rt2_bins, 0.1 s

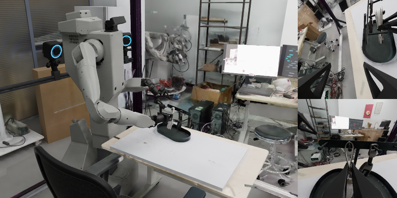R 501 99 141, 53 85 -3, 85 -53 7, 10. L 416 260 183, 78 -3 -63, -34 -86 -38, 89. Camera 945 -1668 933, -31 89 -34, 94 33 0

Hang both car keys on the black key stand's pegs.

0 129 129 127 131 127 128 255 128 128 128 128 128 128 2
